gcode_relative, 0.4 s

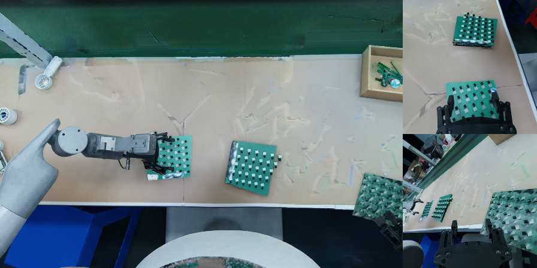R 100 -390 79, 79 51 -33, 17 -71 -68, 53. L 270 144 58, -2 -75 -66, -100 3 0, 70. Camera 162 1 853, 20 7 -98, 0 -100 -7

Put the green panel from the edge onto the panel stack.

T1 G91 G1 X-18.6 Y-11.5 Z-10.4 A19.2 B12.4 C-23.6 S50.8
T2 G91 G1 X-0.4 Y-0.6 Z0.0 A0.0 B0.0 C0.0 S70.4
